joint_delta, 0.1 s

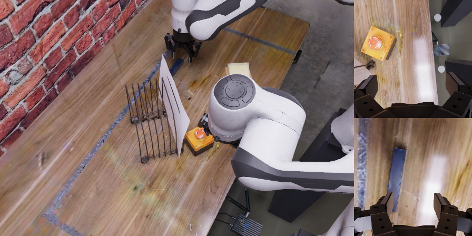R joints -4 32 9 -103 -5 135 44, 660 -201 104, 2 2 -100, -99 -14 -2, 52. L joints -1 -31 -12 -157 -25 130 54, 359 130 242, 4 -24 -97, -99 8 -6, 85. Camera 273 550 996, 26 -47 -84, -88 -48 0

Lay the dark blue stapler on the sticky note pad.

R513551487570489469520499
